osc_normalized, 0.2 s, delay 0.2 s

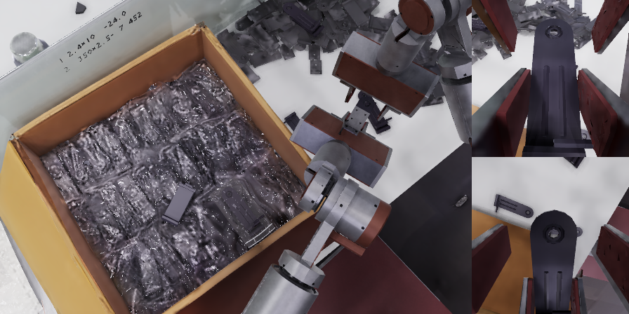R 474 -242 240, 0 0 -100, -96 -29 0, 60. L 461 -200 237, 21 -67 -71, -96 -29 0, 30. Base. Camera 344 186 1102, 23 -20 -95, -65 -76 0

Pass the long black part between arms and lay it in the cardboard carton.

[0.000, 0.000, 0.000, 0.000, 0.000, 0.000, -0.39, -0.037, 0.124, 0.129, 0.001, 0.007, 0.019, 1.00, 0.000, 0.000, 0.000]
